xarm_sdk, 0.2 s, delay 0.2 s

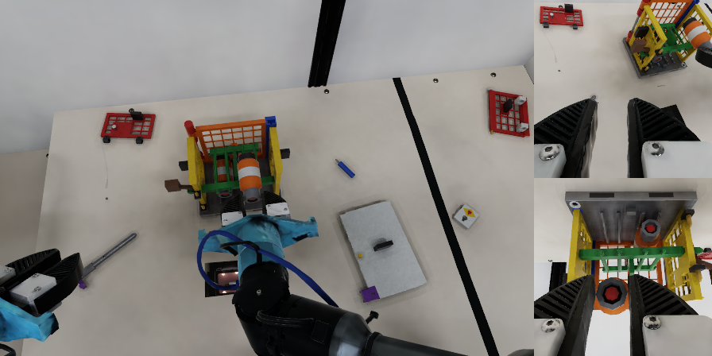R 335 -26 126, 77 0 -64, 0 100 0, 27. L 254 231 200, 64 -44 -63, -36 -90 27, 22. Camera 119 -21 686, 41 -5 -91, -13 -99 0
right.set_servo_cartesian([334.5, -26.0, 125.9, -179.6, 50.1, -179.6])
right.set_gripper_position(234)
left.set_servo_cartesian([253.6, 231.3, 200.3, 156.9, -47.1, -4.3])
left.set_gripper_position(192)

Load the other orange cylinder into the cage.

right.set_servo_cartesian([349.5, -29.2, 112.5, -178.0, 50.4, -178.3])
right.set_gripper_position(0)
left.set_servo_cartesian([253.9, 231.5, 200.2, 156.9, -47.1, -4.3])
left.set_gripper_position(194)
